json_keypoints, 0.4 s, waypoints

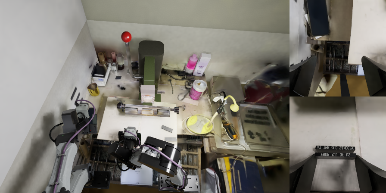R 249 33 24, 96 -5 -29, -6 -100 0, 70. L 253 267 114, 70 -1 -71, 0 -100 1, 87. Camera -83 -37 947, 54 0 -84, 4 -100 2
{"right": {"points": [134.3, 39.4, 58.2, 251.5, 77.6, 23.6, 246.5, -11.9, 24.0]}, "left": {"points": [168.8, 268.1, 199.2, 253.1, 214.2, 114.2, 253.2, 320.7, 113.5]}}

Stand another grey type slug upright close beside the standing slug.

{"right": {"points": [133.5, 40.0, 57.1, 251.3, 86.3, 22.1, 245.2, -20.5, 23.6]}, "left": {"points": [168.9, 268.1, 199.3, 253.0, 214.0, 114.2, 253.2, 320.8, 113.5]}}
